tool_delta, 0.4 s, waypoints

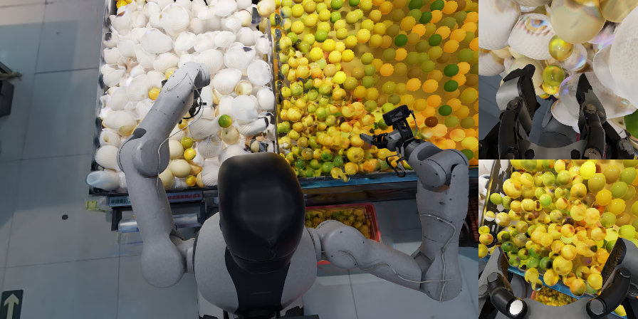R 452 850 375, -36 57 74, 90 -2 44, 121. L -228 993 488, -29 95 -8, 82 29 48, 47. Camera 1172, -1 96 29, 100 1 0

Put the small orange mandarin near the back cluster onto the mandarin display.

L502505580501499500499
